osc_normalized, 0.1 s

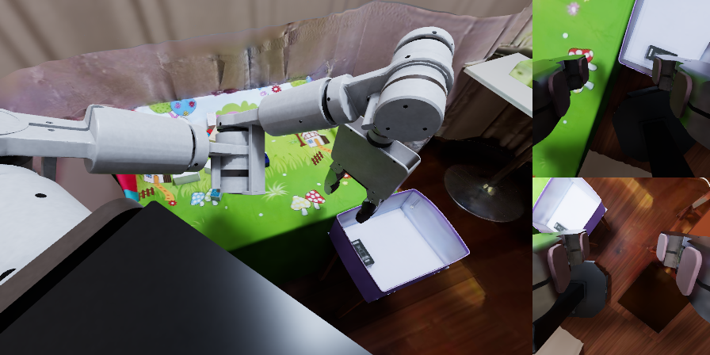R 381 -405 396, 27 2 -96, 0 -100 -3, 101. L 486 65 110, 15 3 -99, -29 -95 -7, 101. Base. Head 34 53. Camera 51 36 710, 50 35 -79, 57 -82 0

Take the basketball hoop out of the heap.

[0.000, 0.000, 0.000, 0.000, 0.000, 0.000, -1.00, 0.021, 0.170, 0.008, 0.031, -0.011, 0.125, -0.98, 0.000, 0.000, 0.000, 0.000, 0.000]
